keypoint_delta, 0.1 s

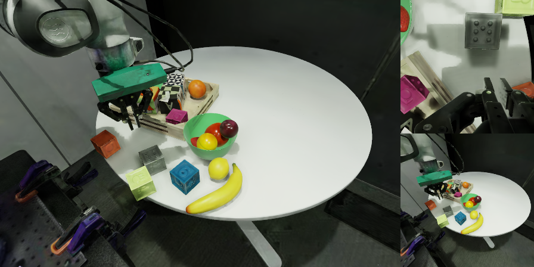R -189 365 423, -1 100 -1, -87 -1 -50, 15. Camera 489, -3 69 72, 100 4 0

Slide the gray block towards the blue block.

R506498500506499504498500500
